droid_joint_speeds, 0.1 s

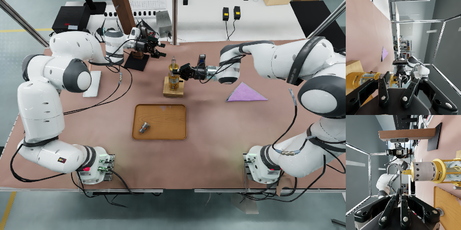R joints 34 19 0 -125 123 110 -59, 453 13 287, 6 100 1, 0 1 -100, 5. L joints -20 45 5 -82 -92 88 37, 601 73 299, -30 -95 0, 0 1 100, 68. Camera -53 17 935, 35 1 -94, -1 -100 -1

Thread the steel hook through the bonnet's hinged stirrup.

[0.01, -0.01, 0.00, 0.00, 0.01, 0.05, 0.03, 1.00, 0.00, 0.00, 0.00, 0.00, 0.00, 0.00, 0.00, 0.23]
